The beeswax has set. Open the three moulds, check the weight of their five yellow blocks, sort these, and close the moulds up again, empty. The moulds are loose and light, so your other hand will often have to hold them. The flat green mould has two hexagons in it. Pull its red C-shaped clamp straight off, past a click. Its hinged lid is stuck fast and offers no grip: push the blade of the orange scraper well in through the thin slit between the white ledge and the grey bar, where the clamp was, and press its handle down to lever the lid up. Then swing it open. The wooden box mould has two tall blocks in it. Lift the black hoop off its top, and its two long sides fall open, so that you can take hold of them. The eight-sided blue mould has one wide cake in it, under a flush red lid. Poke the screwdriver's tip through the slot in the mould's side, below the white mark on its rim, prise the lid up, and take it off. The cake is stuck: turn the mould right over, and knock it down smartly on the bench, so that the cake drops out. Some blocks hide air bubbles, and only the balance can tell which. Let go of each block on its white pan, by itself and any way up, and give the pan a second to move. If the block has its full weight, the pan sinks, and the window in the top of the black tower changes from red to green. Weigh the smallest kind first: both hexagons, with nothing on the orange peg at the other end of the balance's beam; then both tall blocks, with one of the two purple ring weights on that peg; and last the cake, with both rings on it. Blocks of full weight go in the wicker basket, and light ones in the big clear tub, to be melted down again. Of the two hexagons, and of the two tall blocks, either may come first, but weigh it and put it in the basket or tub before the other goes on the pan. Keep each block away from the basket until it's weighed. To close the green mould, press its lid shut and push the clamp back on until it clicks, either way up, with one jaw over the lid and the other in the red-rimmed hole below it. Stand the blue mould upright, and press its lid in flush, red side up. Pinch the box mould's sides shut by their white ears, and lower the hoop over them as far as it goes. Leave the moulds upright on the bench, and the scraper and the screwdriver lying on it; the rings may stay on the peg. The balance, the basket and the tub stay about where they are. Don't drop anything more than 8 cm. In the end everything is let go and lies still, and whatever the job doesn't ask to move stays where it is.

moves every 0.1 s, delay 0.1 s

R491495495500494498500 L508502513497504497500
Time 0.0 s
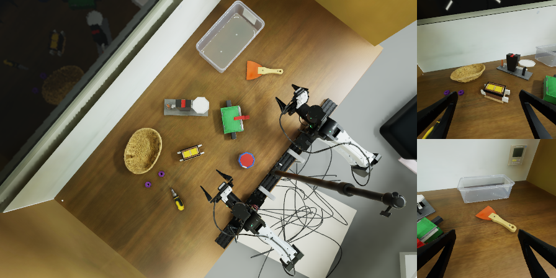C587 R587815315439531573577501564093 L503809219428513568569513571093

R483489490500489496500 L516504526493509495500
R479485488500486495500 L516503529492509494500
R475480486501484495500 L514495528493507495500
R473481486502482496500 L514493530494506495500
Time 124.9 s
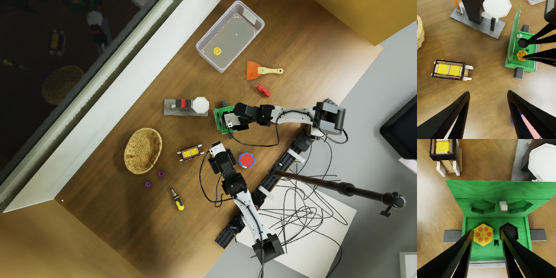C587 R526837281440579489477496597043 L513822247475583549589500545057

R504519496498498495500
R505522495497498494500
R506523495497499494500
R505519495497499495500
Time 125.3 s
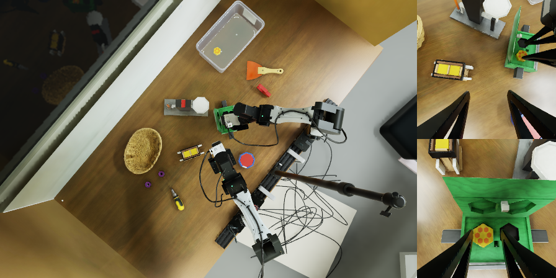C587 R526838281441580488476496597043 L513822247475583549589500545057

R505516496498499495500
R505515495498499495500
R505515496498499495500
R505515496498499496500
R505515496498499496500
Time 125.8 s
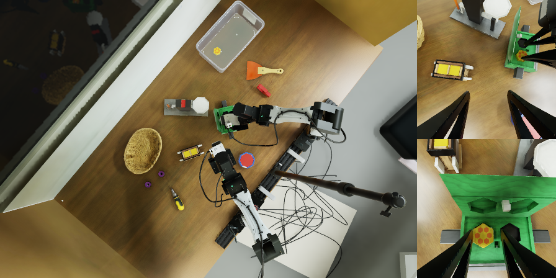C587 R526839281441580488475496597043 L513822247475583549589500545057

R504512496498499496500
R503508496498499498500
R502504497
R502502498
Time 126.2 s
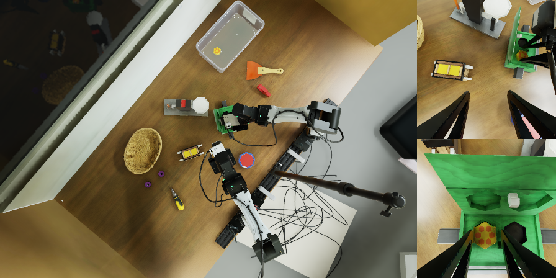C587 R527842281444582487475498597043 L513822247475583549589500545057

R502502498
R502502499
hold
hold
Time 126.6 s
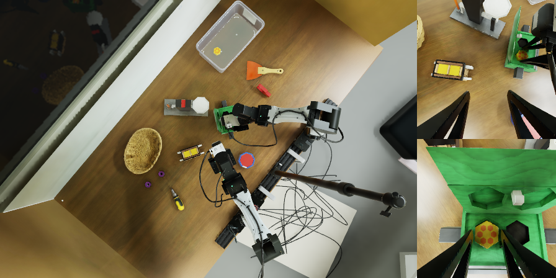C587 R528843280444582486474499597043 L513822247475583549589500545057

hold
hold
R499499500500500500460
R499499500500500500460
R499499500500500500467
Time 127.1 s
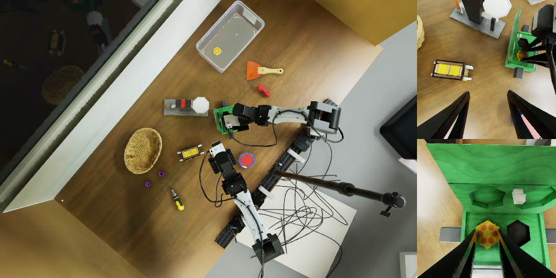C587 R528843280444582486474499597033 L513822247475583549589500545057

R499499500500500500467
R499499501500500500467
R496486501501500504490
R494472502502500508490
R492466502502500509490
R492461502503500511490
R493445502502500509490
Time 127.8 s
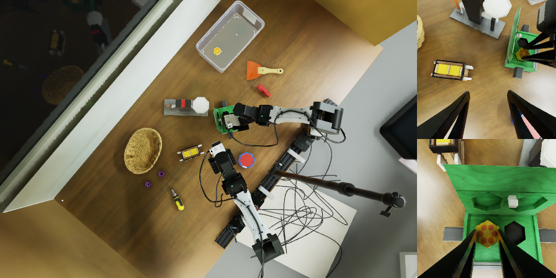C587 R527839280441580486474498597033 L513822247475583549589500545057

R494430502502500507490
R491412503502501508490
R486426503503501511490
R490427503502501510490
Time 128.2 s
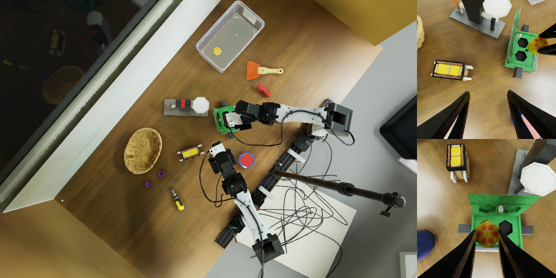C587 R527823280441579487474497597033 L513822247475583549589500545057

R485442511500508502490
R472441520500514500490
R459454528500520502490
R460479532499524499490
